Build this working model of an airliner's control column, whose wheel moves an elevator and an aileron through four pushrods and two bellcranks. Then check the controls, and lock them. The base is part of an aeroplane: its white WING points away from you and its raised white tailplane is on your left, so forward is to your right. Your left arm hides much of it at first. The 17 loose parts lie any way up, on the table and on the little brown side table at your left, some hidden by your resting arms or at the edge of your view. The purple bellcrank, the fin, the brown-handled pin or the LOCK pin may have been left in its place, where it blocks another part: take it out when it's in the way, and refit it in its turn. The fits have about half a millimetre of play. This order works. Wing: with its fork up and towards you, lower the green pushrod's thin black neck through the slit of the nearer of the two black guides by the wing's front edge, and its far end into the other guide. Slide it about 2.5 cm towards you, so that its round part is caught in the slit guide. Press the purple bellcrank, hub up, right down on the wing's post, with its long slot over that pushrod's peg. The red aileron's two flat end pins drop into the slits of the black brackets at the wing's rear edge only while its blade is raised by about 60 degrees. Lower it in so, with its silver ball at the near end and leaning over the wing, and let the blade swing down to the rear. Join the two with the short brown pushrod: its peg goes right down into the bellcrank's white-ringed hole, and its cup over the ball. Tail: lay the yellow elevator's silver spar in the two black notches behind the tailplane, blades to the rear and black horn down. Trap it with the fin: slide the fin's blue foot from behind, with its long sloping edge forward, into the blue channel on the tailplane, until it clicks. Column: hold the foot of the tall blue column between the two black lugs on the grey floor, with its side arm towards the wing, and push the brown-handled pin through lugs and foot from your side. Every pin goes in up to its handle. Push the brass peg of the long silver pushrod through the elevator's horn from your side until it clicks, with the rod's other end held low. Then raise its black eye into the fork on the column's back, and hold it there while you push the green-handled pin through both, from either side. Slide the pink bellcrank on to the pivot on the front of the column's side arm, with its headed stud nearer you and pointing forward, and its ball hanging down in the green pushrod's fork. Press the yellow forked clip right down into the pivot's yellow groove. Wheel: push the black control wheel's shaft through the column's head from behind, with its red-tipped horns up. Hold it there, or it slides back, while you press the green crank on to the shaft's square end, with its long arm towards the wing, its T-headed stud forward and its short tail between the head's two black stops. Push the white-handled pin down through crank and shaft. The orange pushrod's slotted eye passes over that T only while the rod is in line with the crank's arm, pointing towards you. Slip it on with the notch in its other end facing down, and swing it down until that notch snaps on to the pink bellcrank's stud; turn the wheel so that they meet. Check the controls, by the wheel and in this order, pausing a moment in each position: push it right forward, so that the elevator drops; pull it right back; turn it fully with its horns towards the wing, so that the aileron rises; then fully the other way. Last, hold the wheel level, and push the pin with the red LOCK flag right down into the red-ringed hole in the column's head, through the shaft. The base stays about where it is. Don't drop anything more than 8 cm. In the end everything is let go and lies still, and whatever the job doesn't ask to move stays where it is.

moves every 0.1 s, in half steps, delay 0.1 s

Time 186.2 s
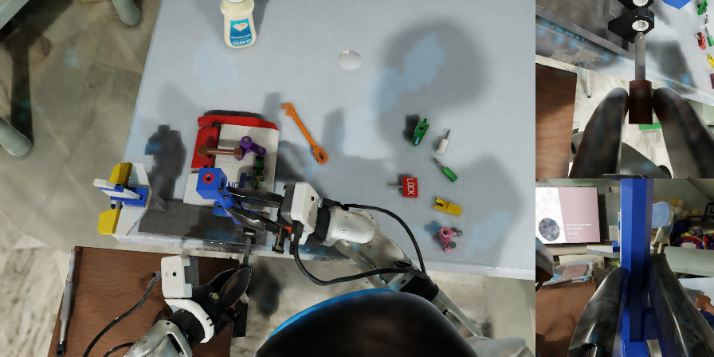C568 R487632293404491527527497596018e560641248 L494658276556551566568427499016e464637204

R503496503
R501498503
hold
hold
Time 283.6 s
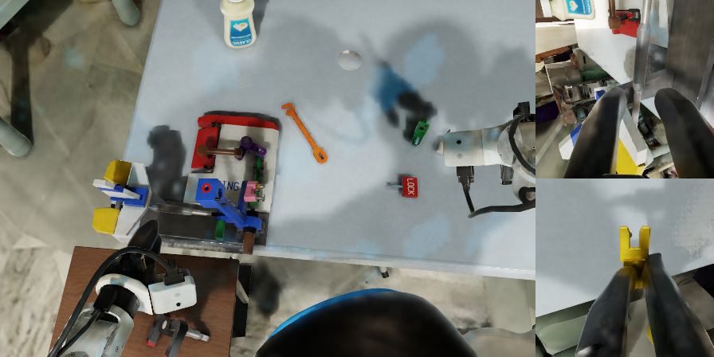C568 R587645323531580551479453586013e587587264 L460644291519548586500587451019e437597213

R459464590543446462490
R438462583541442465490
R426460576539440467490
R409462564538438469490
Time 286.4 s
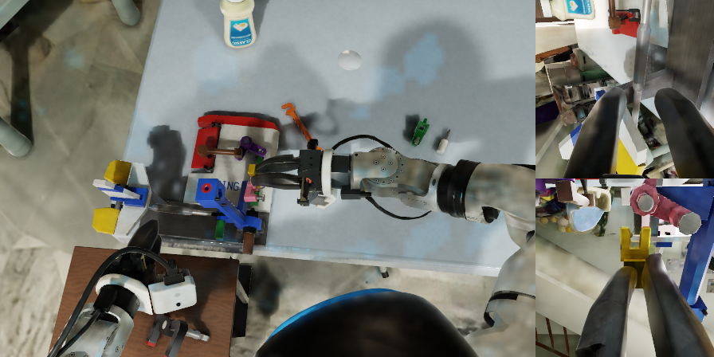C568 R496640306403525506494500400013e570603281 L460644291519548586500587451019e437597213

R492500491
R495500496
R494496498
R492496497
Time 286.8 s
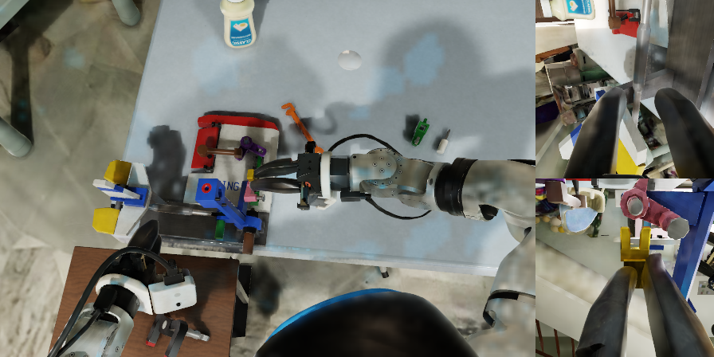C568 R496641305403526503497501400013e569601282 L460644291519548586500587451019e437597213

R494496498
R496496499
hold
hold
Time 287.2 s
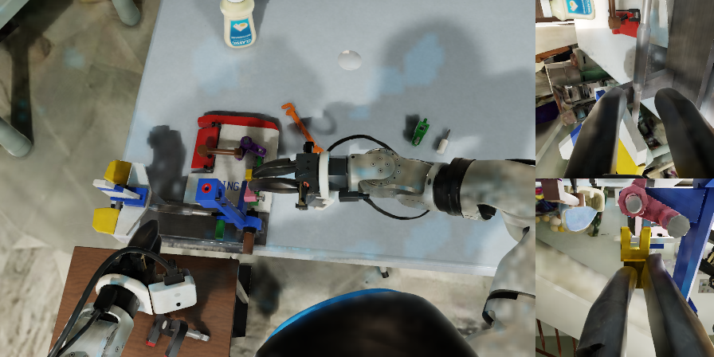C568 R495641304403525503497500400013e569601282 L460644291519548586500587451019e437597213

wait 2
R502502501
R506502502498502499490
R505502504
R506504502
R506506502
R506510502
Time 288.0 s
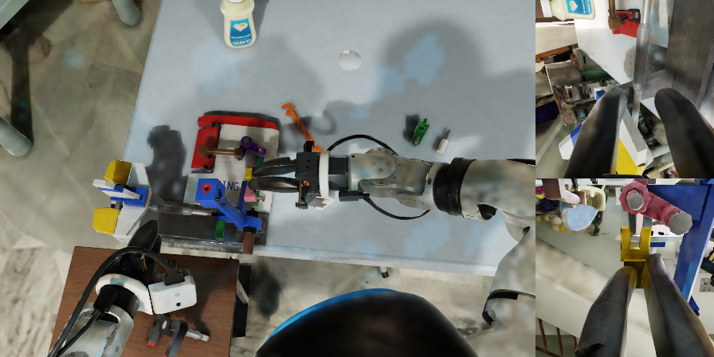C568 R495640305403525503496500400013e569601282 L460644291519548586500587451019e437597213

R506512502
R506512500
R504512499
R504512499e490496505
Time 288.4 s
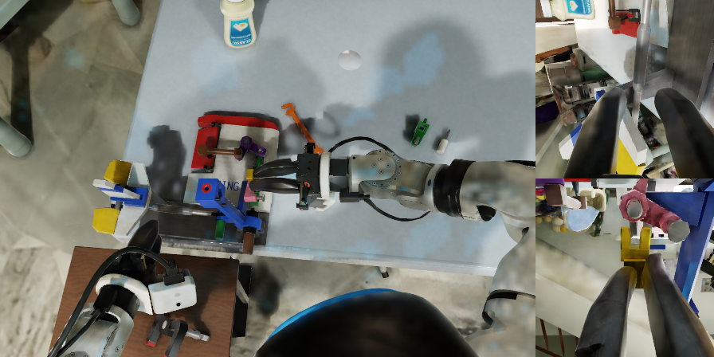C568 R495641305403525504496499400013e569602282 L460644291519548586500587451019e437597213

R504514499e489496507
R508514503
R508516503
R506514500
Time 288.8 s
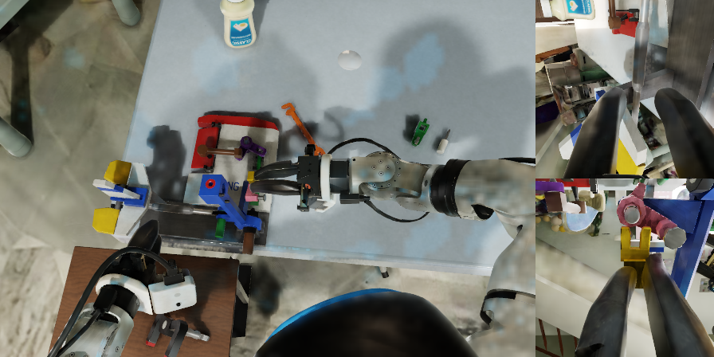C568 R496643305403524503496500400013e568602283 L460644291519548586500587451019e437597213

R506516500
R507518498
R507520498
R508522496
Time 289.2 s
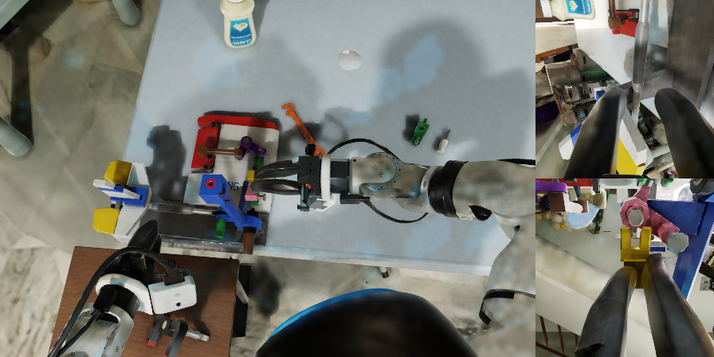C568 R496643305403523504496501400013e567602283 L460644291519548586500587451019e437597213

R508524496e490500505
R509526497e490500505
R509528497496500494490
R511526498496502494490
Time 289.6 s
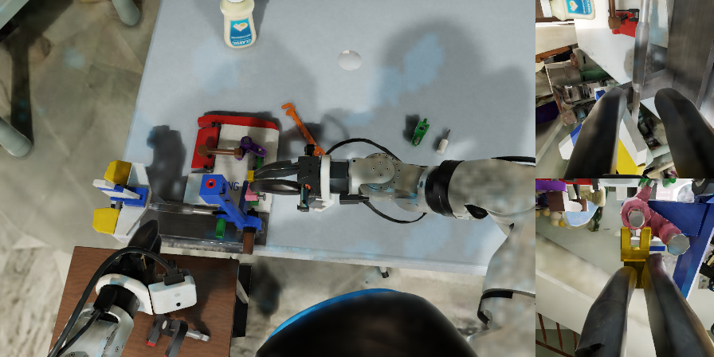C568 R495643305402521504496501400013e566602283 L460644291519548586500587451019e437597213

R511526498496502492490
R510526495497500491490
R510526495495500490490
R510526495495500490490
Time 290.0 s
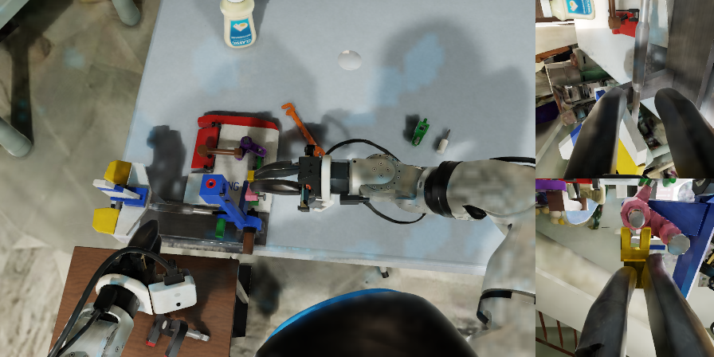C568 R495643305402520504496502400013e566602283 L460644291519548586500587451019e437597213

R509524497494500492490
R500500500500500500490
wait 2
R503504499
R502500501496500499490
R504498501
R506498502491502497490
R509498503489504496490
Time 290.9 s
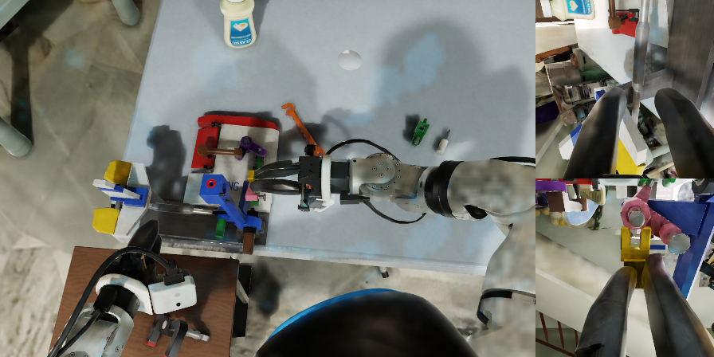C568 R496643305402521504496500400013e566602283 L460644291519548586500587451019e437597213

R508498503491504497490
R504498499
R498490499
R498494499
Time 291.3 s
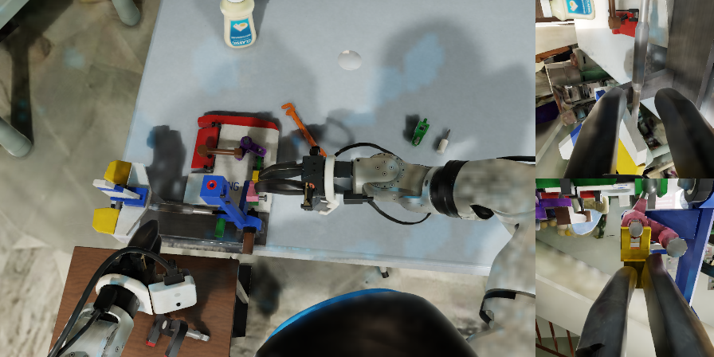C568 R497644305403525505494495400013e567601283 L460644291519548586500587451019e437597213

R498496499
R500500500
R498502499
R499502497
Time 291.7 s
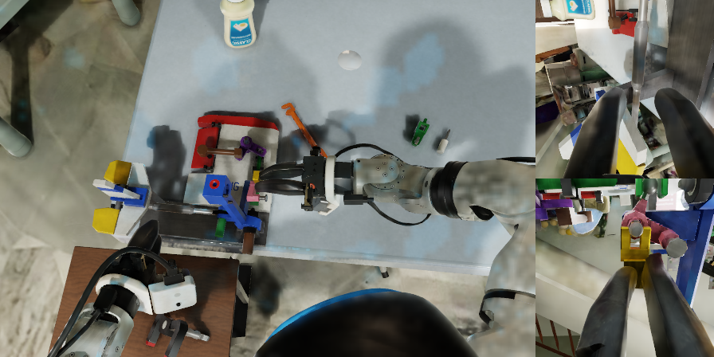C568 R497645305403524505493495400013e567602283 L460644291519548586500587451019e437597213

R499502497
R498498499503498503490
R498496499504498506490
R498498499503498505490
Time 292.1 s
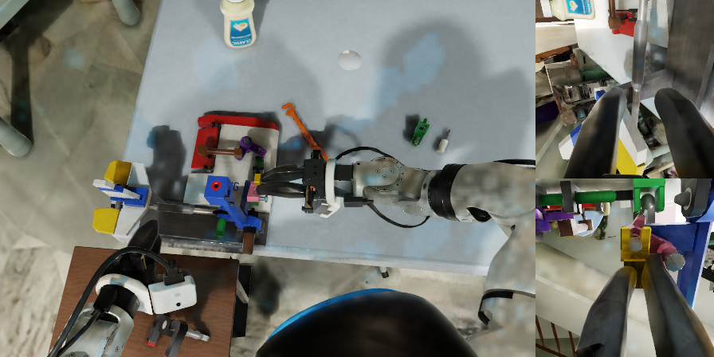C568 R498647305403525505493494400013e567603283 L460644291519548586500587451019e437597213

R500498500
R500500500
R499502497
R501506498
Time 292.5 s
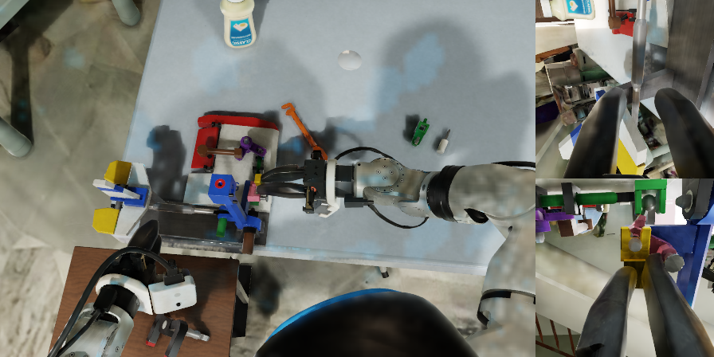C568 R498647305403523505494495400013e566604283 L460644291519548586500587451019e437597213

R501504498
R501504498e492498504
R499504497
R501504498
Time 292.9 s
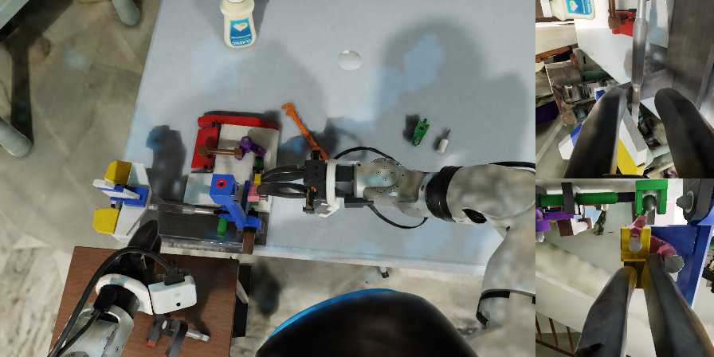C568 R498647305403522505494496400013e566604283 L460644291519548586500587451019e437597213

R501504498
R501504498
R501504498
R501504498
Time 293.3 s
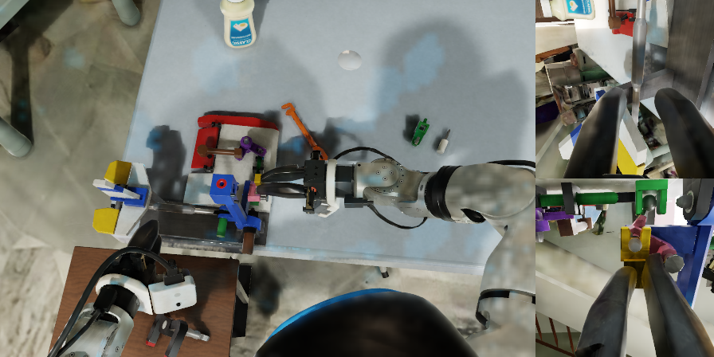C568 R498647305403522505494495400013e566604283 L460644291519548586500587451019e437597213

R501502498501498498514
R501502498501500498508
R499502497501500498505
R494484504504500506500
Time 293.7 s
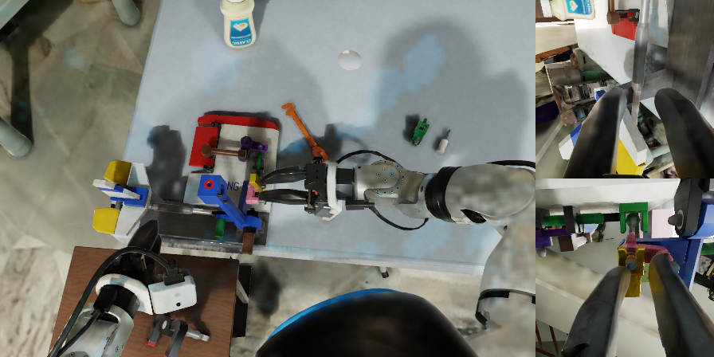C568 R499650304403526504494494400022e566604283 L460644291519548586500587451019e437597213

R494484504504500506500
R494486504504500506500
R495490503
R506492502
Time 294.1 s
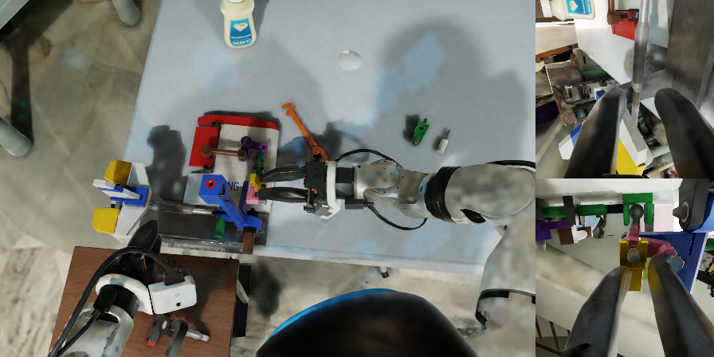C568 R498648305403523505494495400021e566604283 L460644291519548586500587451019e437597213

R516494501
R528492499
R532494494
R530498491
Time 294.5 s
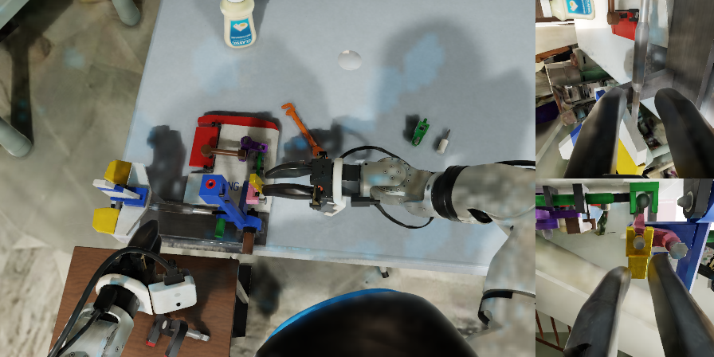C568 R501646305403522506493496400021e567603283 L460644291519548586500587451019e437597213

R520502492
R517502493
R518502496
R521502494
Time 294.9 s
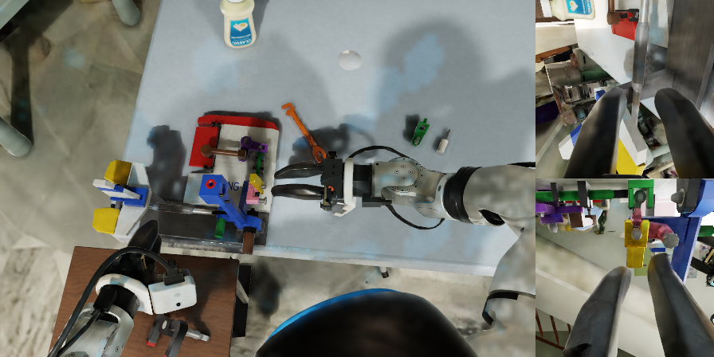C568 R504645305403522505494496400021e570602282 L460644291519548586500587451019e437597213

R521502494
R521502494
R518502496
R512504496
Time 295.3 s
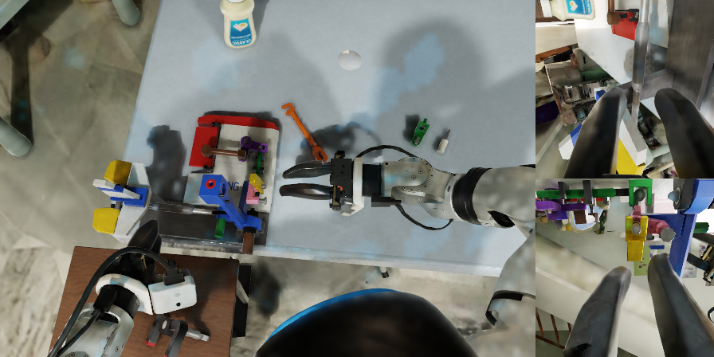C568 R507645305403522505494496400021e571601281 L460644291519548586500587451019e437597213

R508506494
R506506496
R506506496
R507506498
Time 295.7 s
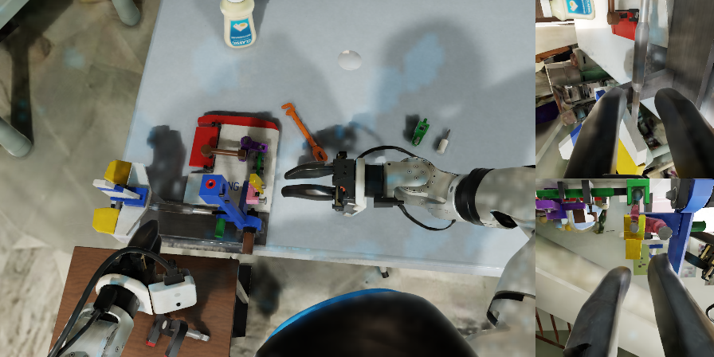C568 R507645304403522505494496400021e572601281 L460644291519548586500587451019e437597213

R507506498
R504504499
hold
hold
